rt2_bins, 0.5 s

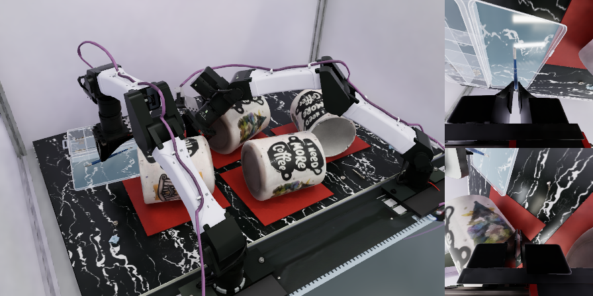R 401 187 62, 23 66 -71, 38 -73 -56, 0. L 505 403 64, 9 -1 -100, -100 0 -9, 7. Camera -424 576 752, 69 -41 -60, -52 -85 0

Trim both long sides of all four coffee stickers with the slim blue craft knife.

0 127 125 124 124 131 129 255 130 128 126 131 128 127 255
